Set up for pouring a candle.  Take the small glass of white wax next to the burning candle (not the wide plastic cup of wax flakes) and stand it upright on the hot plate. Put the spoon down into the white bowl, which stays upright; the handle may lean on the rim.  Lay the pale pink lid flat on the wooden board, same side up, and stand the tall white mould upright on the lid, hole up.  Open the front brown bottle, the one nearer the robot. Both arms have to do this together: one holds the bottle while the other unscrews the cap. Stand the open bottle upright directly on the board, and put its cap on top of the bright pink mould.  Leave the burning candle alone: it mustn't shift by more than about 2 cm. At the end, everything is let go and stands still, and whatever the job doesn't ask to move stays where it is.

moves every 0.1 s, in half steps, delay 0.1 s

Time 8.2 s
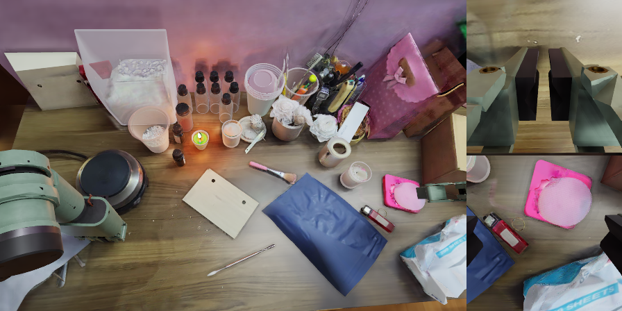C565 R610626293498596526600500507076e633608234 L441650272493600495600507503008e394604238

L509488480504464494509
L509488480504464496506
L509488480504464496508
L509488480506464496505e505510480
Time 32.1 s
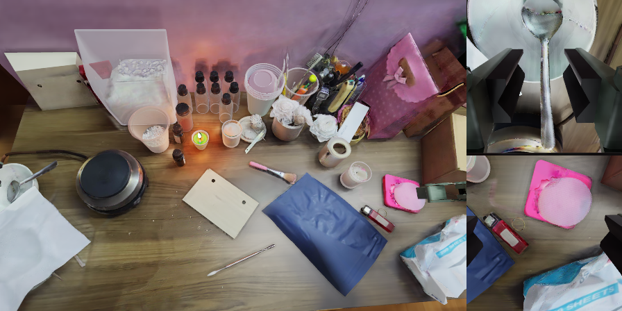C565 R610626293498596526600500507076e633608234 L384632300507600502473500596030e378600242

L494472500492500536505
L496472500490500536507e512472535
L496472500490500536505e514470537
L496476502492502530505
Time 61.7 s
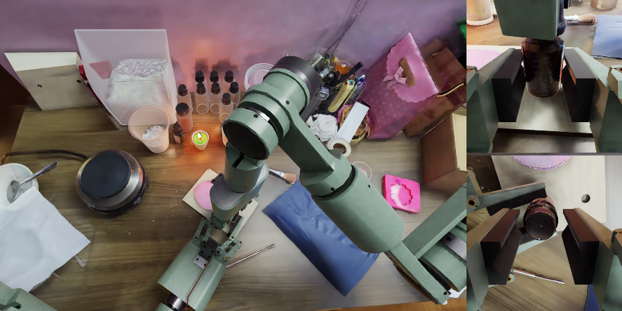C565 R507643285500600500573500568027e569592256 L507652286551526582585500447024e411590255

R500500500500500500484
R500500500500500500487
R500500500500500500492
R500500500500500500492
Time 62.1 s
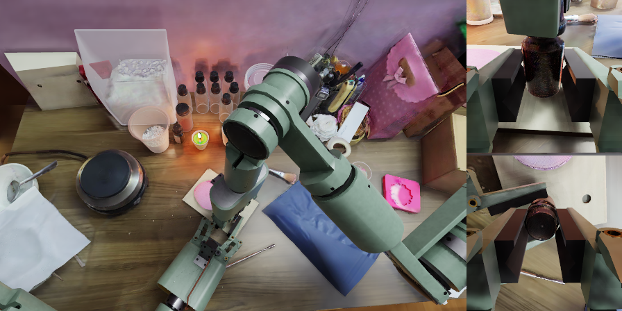C565 R507643285500600500573500568020e569592256 L507652286551526582585500447024e411590255

R500500500500454500492
R500500500500406500490
R500498502500394500490
R500498502500394500490
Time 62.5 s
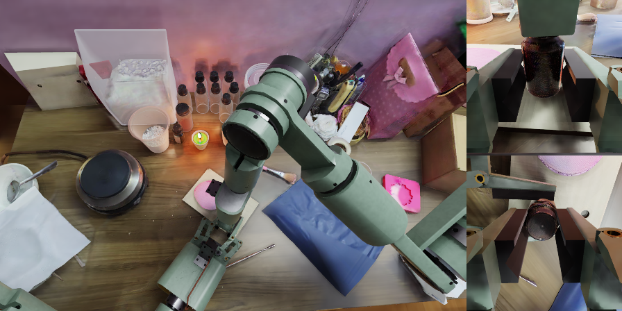C565 R507644285500600500535500594019e572590260 L507652286551526582585499447024e411590255

R502498502500396500490
R500498500500396500490
R500500500500396500490
R500500500500396500490e509488514
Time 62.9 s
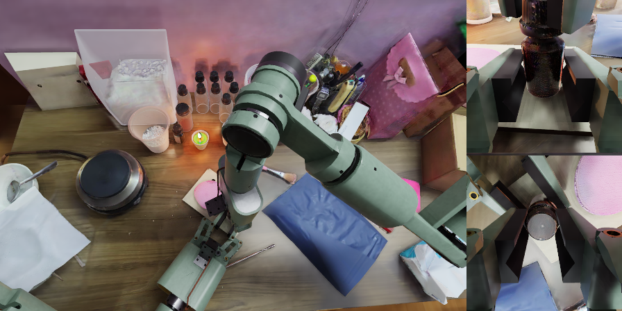C565 R507644285500600500455501590019e576586267 L507652286551526582585500447024e411590255

R500498502500394500490e505490510
R500498502500394500490
R500498502500396500490
R500500502500396500490
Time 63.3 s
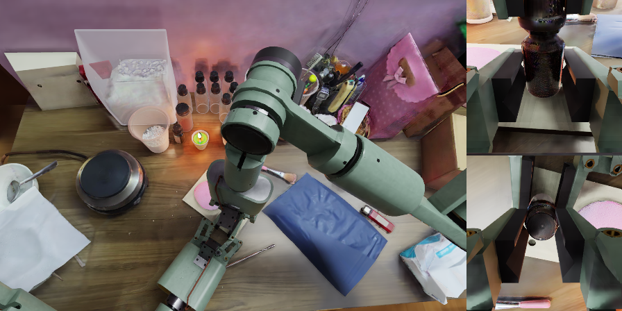C565 R507643285500600499404500528019e578582271 L507652286551526582585499447024e411590255

R500496502500442500490e498504496
R500490502502490500490e489518481
R502484498
R502476500
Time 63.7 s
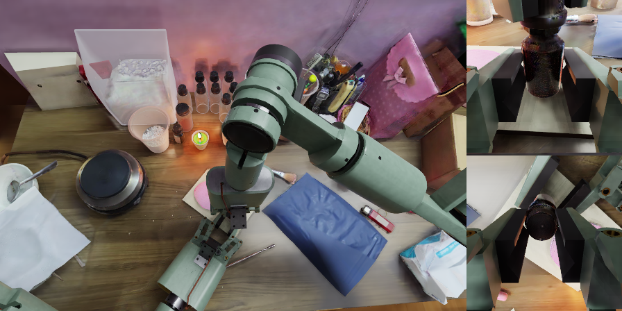C565 R507642286500600499400500493019e578581271 L507652286551526582585500447024e411590255

R504474496
R504474494e489510487
R508476492e489516481
R509478488
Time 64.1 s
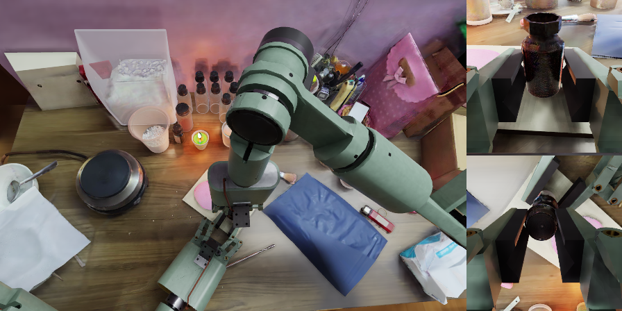C565 R508636285500600500400500494019e577581271 L507652286551526582585500447024e411590255

R511478487
R511478489
R511478489e493510488
R511478489e489512483
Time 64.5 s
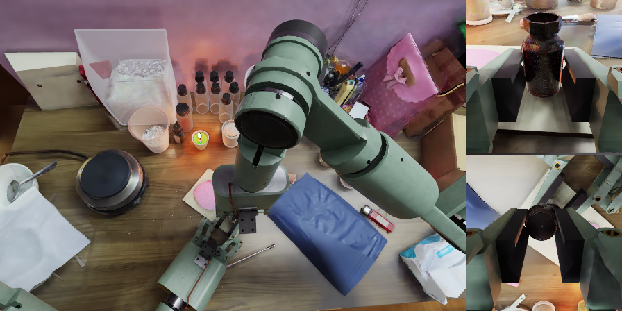C565 R510632283500600500400500493019e576582270 L507652286551526582585500447024e411590255

R509478486
R511478489
R508482490
R506484494
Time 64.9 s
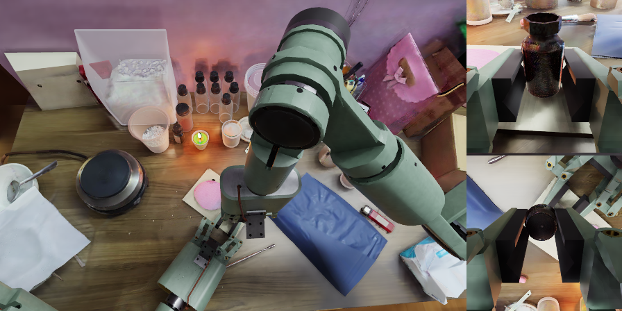C565 R512627280500600500400500493019e575584268 L507652286551526582585500447024e411590255

R504492496e493508490
Re493510488
hold
hold
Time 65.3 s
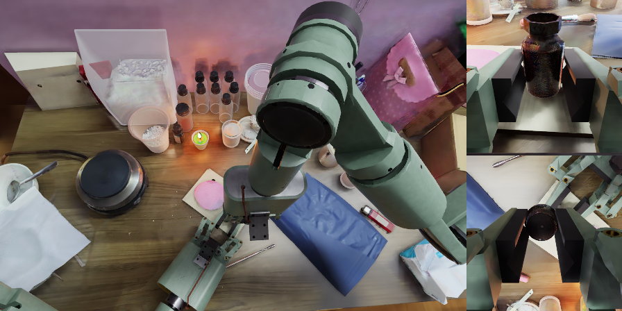C565 R513626279500600500400500494019e575585267 L507652286551526582585500447024e411590255

hold
R516504509498506502490e516506501
R562514535492522506490e558522501
R629530565488546507490e612540498
R696542582488564505490e659550486
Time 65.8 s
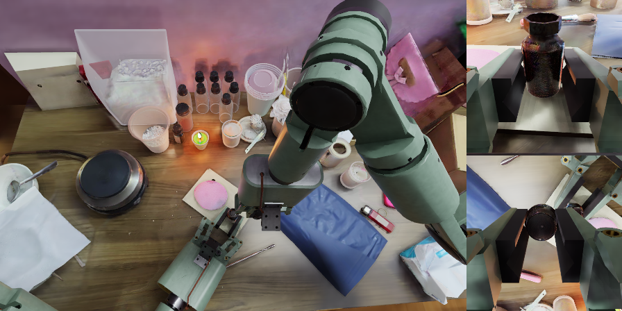C565 R522628284497600496400497505019e584588266 L507652286551526582585500447024e411590255

R752542581490574501490e690546468
R791534569496580498490e705532450
R804520548502576492490e704514436
R785500525505566486490e680494433
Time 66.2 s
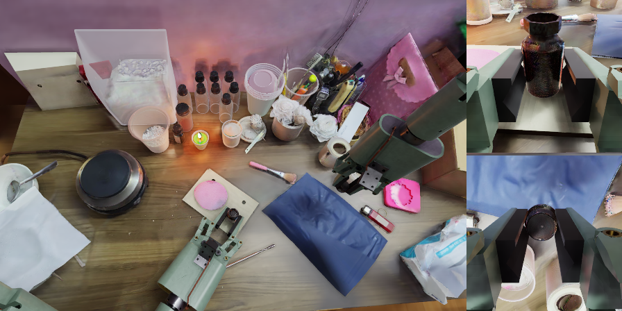C565 R574635300493600494417497556019e620595260 L507652286551526582585500447024e411590255

R730486508507550486490e637484443
R640486499505530490490e582486462
R554494497502512496490e533494484
R510500499
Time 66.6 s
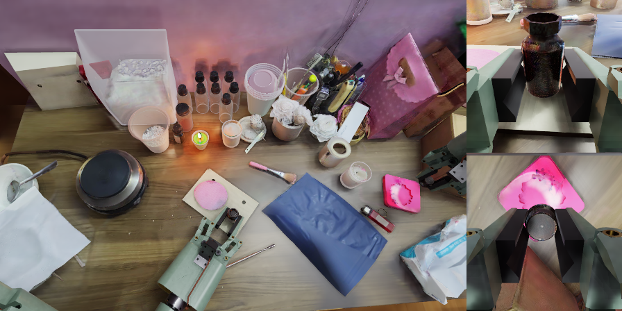C565 R615633302500600499438500579019e646594250 L507652286551526582585500447024e411590255

hold
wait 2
R500506500
R500512500
R500520500
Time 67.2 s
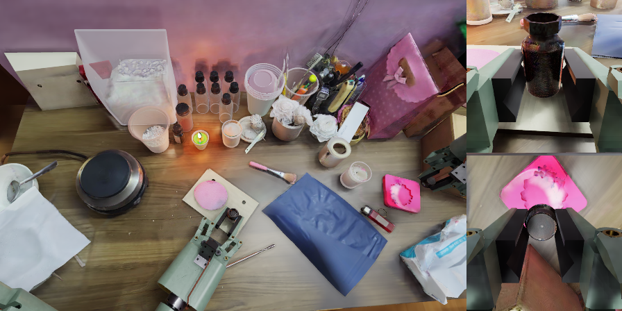C565 R615633302500600500439500579019e647594249 L507652286551526582585500447024e411590255

R500526500
R498528500
R498526500
R500526500
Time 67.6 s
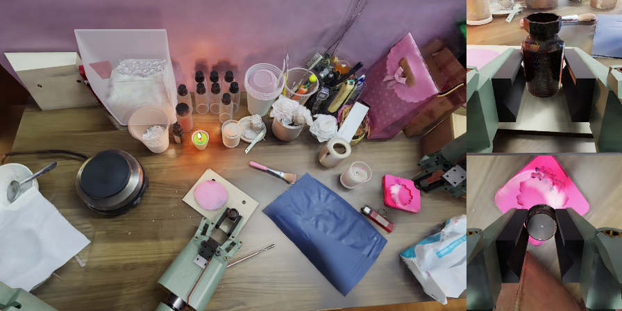C565 R615638302499600500439500579019e647595246 L507652286551526582585500447024e411590255

R500528500
R500528500
R500528500
R498526500
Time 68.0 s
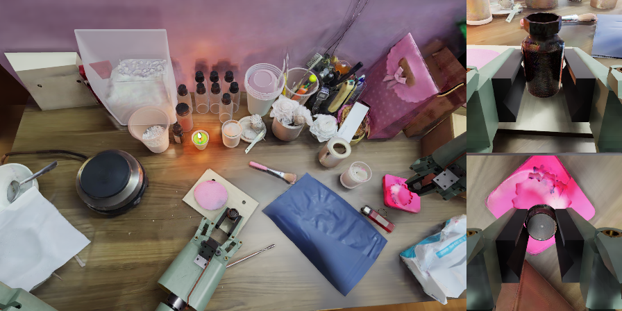C565 R615644302499600500439500579019e647597244 L507652286551526582585500447024e411590255

R498526498
R500528500
R500528500
R500526498
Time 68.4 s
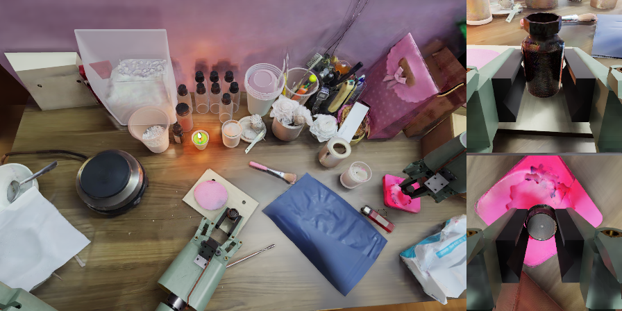C565 R614650302499600500439500579019e647599241 L507652286551526582585500447024e411590255

R500524498
R500516500
R500508500
R500504500500500500520
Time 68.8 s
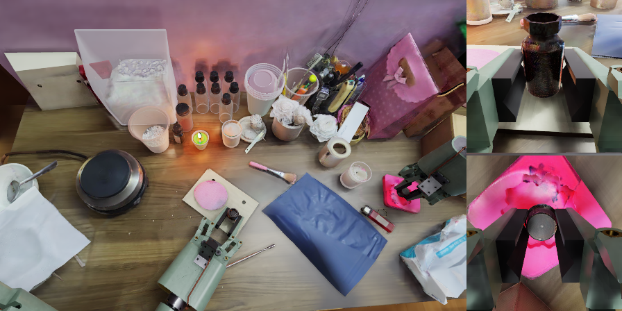C565 R614653302499600500439500579019e646600240 L507652286551526582585500447024e411590255

R500502500500500500520
R500502502500498500517
R502502498498500498505
hold
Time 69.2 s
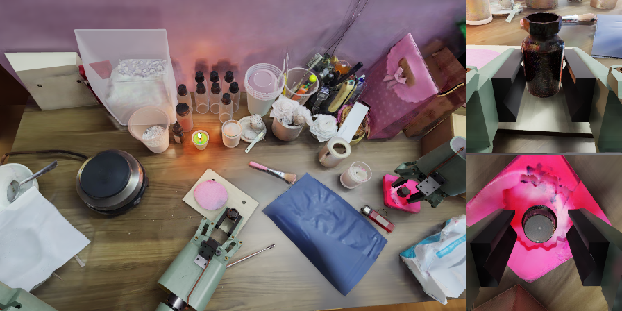C565 R614654302499600500439500579036e646600239 L507652286551526582585500447024e411590255

hold
hold
R500494500
R500486500
R500480500
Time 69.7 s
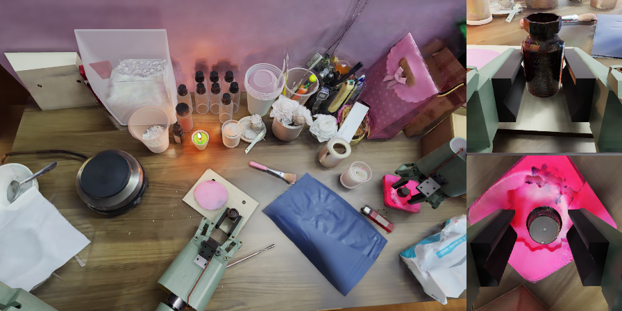C565 R614654301500600499439501579036e646600240 L507652286551526582585500447024e411590255

R500476500
R500472500500500500507
R500472500500500500507
R500472502500500500514
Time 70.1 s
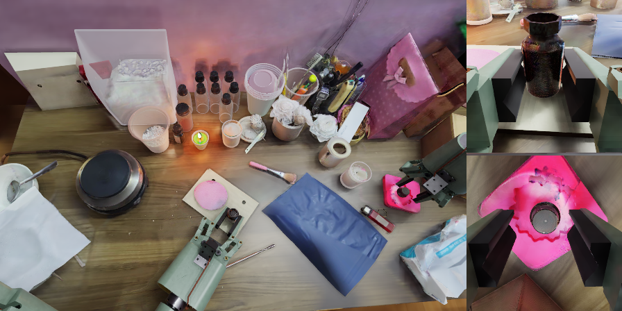C565 R614649301500600499439501579039e646599242 L507652286551526582585500447024e411590255

R500472502500500500511
R500472500500500500517
R500474500500500500512
R500474502500500500517
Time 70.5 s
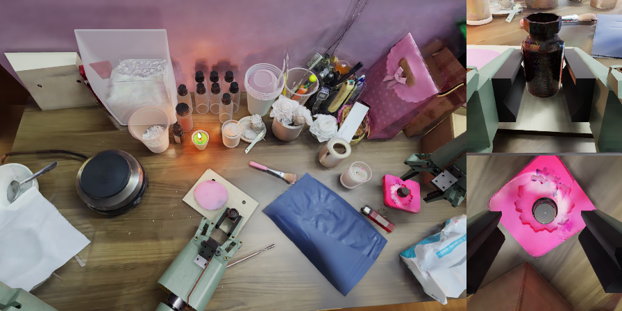C565 R614643301500600499438501579055e646597244 L507652286551526582585500447024e411590255

R500472502500500500511
R500476500502500500513
R500482500502500500508
R500492500500500500506
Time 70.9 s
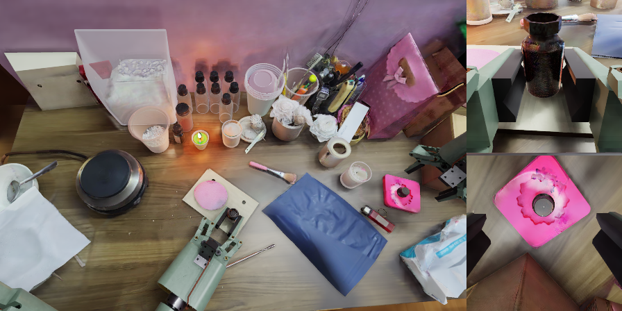C565 R614638302500600499438500579070e646595247 L507652286551526582585500447024e411590255

hold
hold
hold
L500500502500500500520
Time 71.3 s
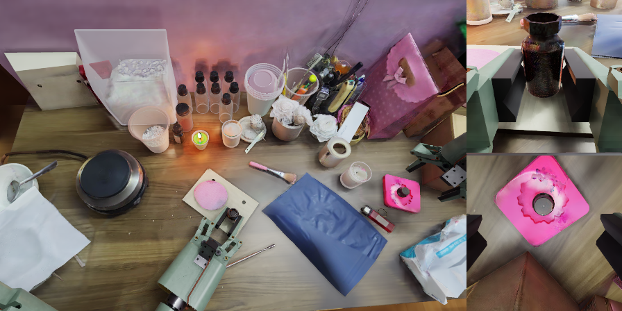C565 R614638302500600500438500579073e646595247 L507652286551526582585500447024e411590255

L500500500500500500520
L500500500500500500517
hold
hold
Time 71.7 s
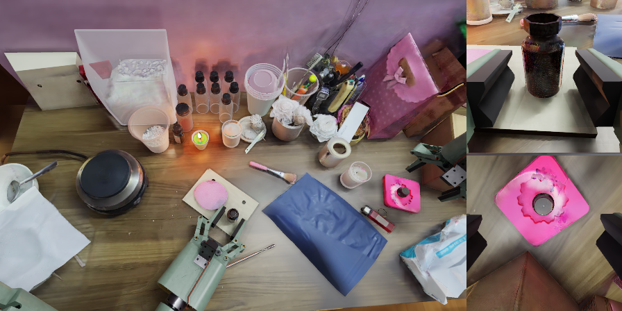C565 R614637302500600500438500579073e646595247 L507652286551526582585500447043e411590254

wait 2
L496498494
L493498490
L491494484
L489492479
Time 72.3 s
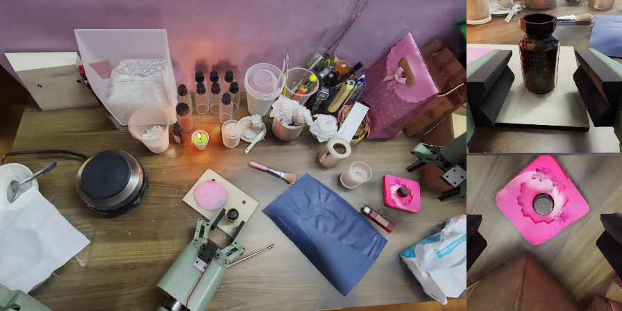C565 R614637302500600500438500579073e646595247 L507652284551526582585499447043e410590254

L489486481494500504500
L489482485488500507500
L492476494484498509506
L496476496483498511506
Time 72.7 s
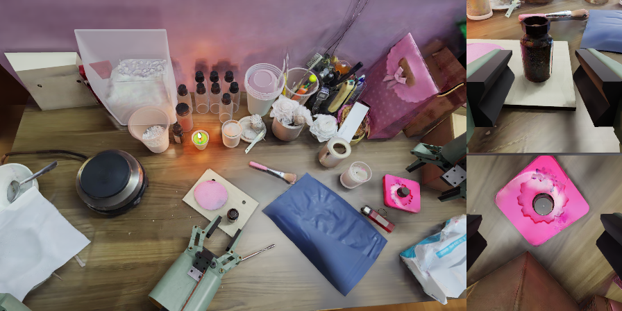C565 R614637302500600500438500579073e646595247 L505649280550533580585499447043e408588256

L498474498481500511508
L498474498481500511505
L498472500481500511506
L498474498479500511500
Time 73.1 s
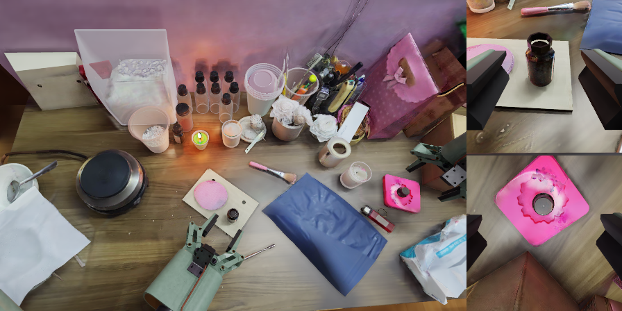C565 R614637302500600500438500579073e646595247 L504644279546548575585500447051e407582262

L496474498481500511506
L498474496481500511505
L498474498481500511507
L498472498481500511505
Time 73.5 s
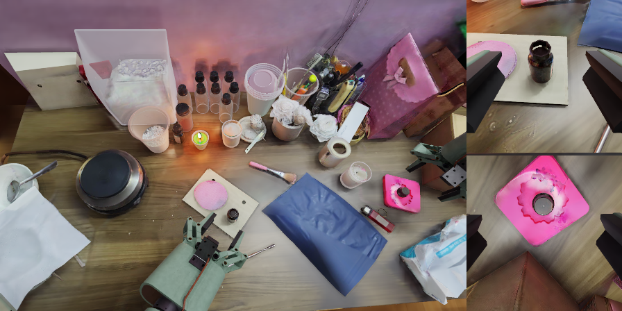C565 R614637302500600500438500579073e646595247 L503639278541562566585500447056e407574267

L498472498481500513506e503472516
L498472496481500513500e503474512
L498474494479498511506
L498472496479498511505
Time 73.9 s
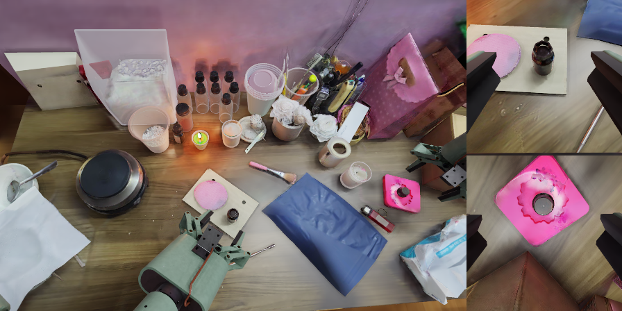C565 R614637302500600500438500579073e646595247 L502633278535575556585500447061e408567271

L498478498484500509506
L500482498488500507500
L500490500494500504500
L502496502e498508498
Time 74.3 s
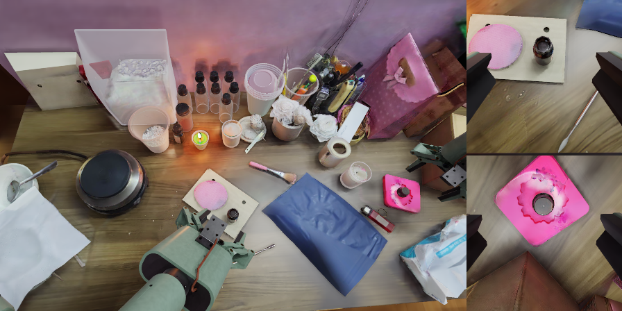C565 R614637302500600500438500579073e646595247 L502629277530583548585500448066e410560274

Le498512496
hold
hold
hold
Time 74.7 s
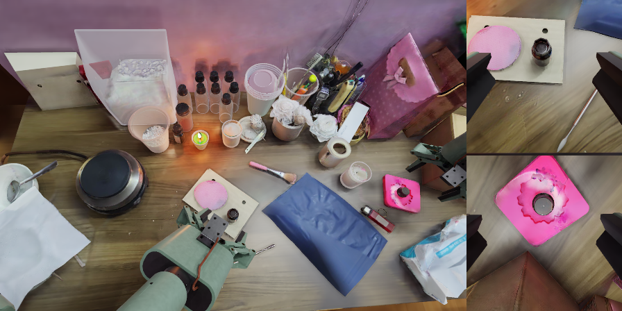C565 R614637302500600500438500579073e646595247 L502629277530583547585500447066e410561274

L502502506e502502500
L505508522500500504500e502500500
L508514546500502508500e506498500
L513520567497502512500e506498500
L514522583495502512500e508498500
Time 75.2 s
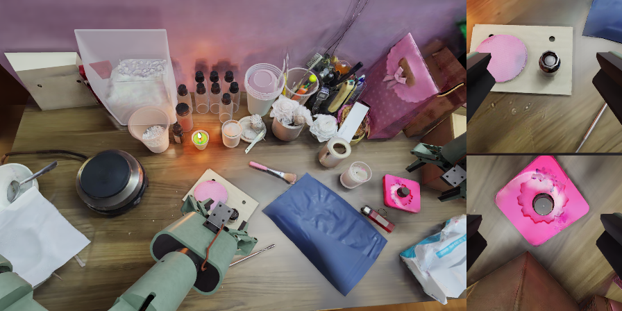C565 R614637302500600500438500579073e646595247 L503631284526584547584504446066e410560274

L515522595493502510500e508496500
L511522605492500510500e510496501
L508518609492500508500e510496501
L504514608490500501500e508494500
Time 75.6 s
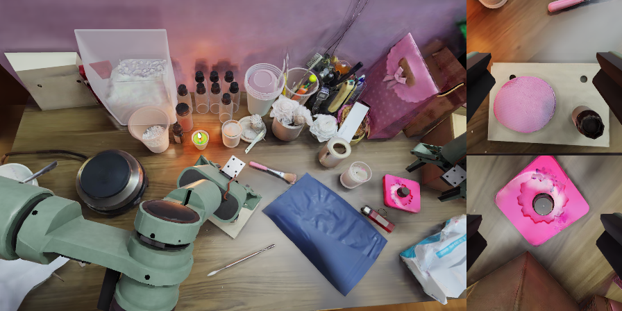C565 R614637302500600500438500579073e646595247 L506636305520588542583508444066e412560274

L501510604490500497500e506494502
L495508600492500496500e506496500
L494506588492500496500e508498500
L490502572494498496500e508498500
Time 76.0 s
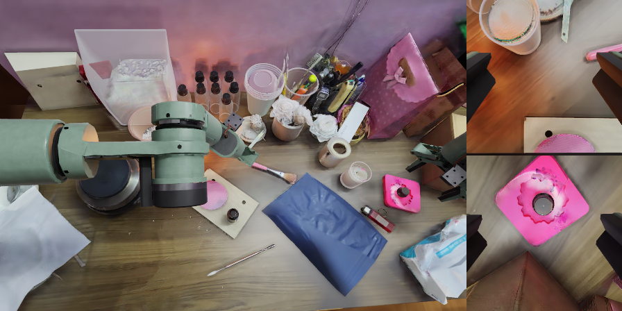C565 R614637302500600500438500579073e646595247 L505638327522591536582504443066e413559274

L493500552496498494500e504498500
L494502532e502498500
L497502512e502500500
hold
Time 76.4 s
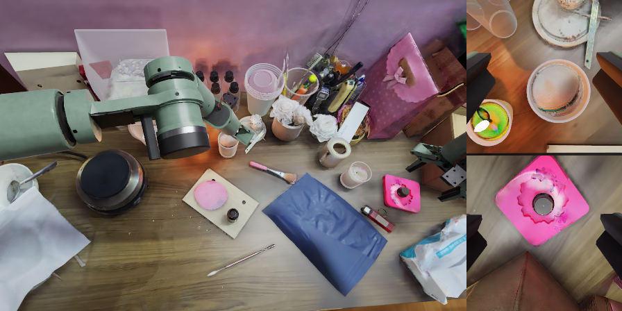C565 R614637302500600500438500579073e646595247 L504639336524591534582500443066e414558275

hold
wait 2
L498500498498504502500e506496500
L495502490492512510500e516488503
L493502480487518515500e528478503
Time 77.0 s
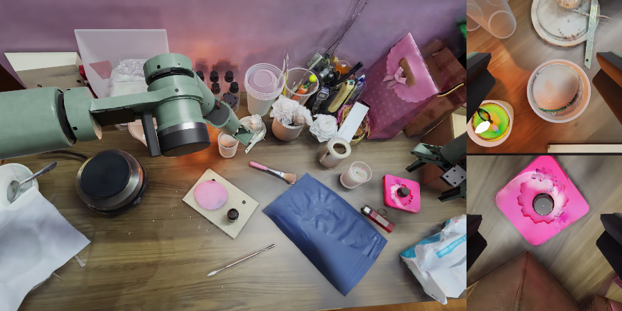C565 R614637302500600500438500579073e646595247 L504639336524592532581500441066e414558275

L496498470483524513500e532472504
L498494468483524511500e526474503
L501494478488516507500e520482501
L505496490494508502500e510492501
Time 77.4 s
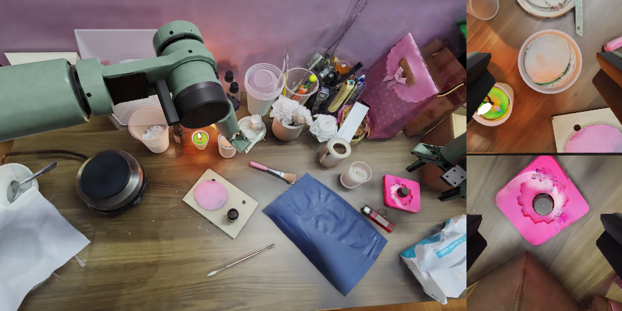C565 R614637302500600500438500579073e646595247 L503639331519596519570500429066e420553275

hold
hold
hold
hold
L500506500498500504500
